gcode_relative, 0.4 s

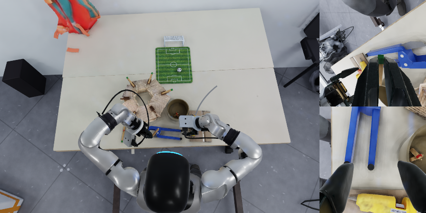R 247 -58 72, -3 58 -81, 100 8 2, 52. L 191 88 113, -26 -55 -79, 48 64 -60, 6. Camera 26 35 998, 32 2 -95, 6 -100 0

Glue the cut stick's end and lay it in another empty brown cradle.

T1 G91 G1 X14.2 Y-43.0 Z-0.1 A-7.3 B-0.7 C1.7 S52.3
T2 G91 G1 X0.0 Y0.0 Z0.0 A0.0 B0.0 C0.0 S0.0
